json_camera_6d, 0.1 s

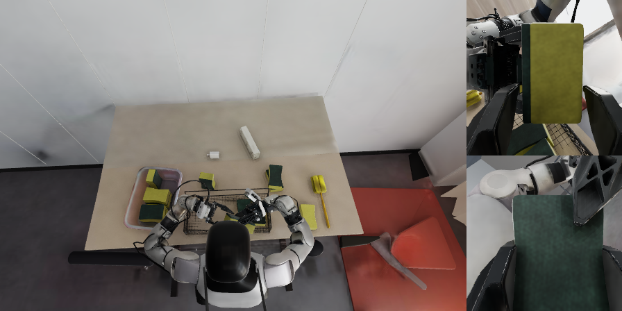R 11 243 924, -88 39 -27, -30 -3 95, 50. L -16 237 932, 93 35 -14, -36 93 -8, 47. Camera 1110, -2 -50 -86
{"right": {"position": [0.011, 0.243, 0.924], "rotation": [-0.363, -0.921, -0.144, -0.305, -0.029, 0.952], "gripper": 0.050}, "left": {"position": [-0.016, 0.237, 0.932], "rotation": [-0.101, -0.120, -0.988, -0.361, 0.929, -0.076], "gripper": 0.047}}

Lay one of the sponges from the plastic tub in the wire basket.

{"right": {"position": [0.025, 0.236, 0.929], "rotation": [-0.276, -0.950, -0.143, -0.268, -0.067, 0.961], "gripper": 0.037}, "left": {"position": [-0.038, 0.227, 0.935], "rotation": [-0.048, -0.110, -0.993, -0.339, 0.937, -0.087], "gripper": 0.047}}
